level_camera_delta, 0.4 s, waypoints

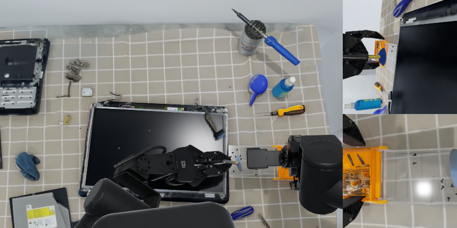R 316 1104 126, 14 99 0, 0 0 100, 87. L 125 1004 115, 83 54 12, -16 3 99, 8. Camera 1109, 0 97 23, 100 0 0

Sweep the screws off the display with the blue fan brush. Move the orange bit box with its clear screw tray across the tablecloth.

R500500500500500500478 L473468498501500499492
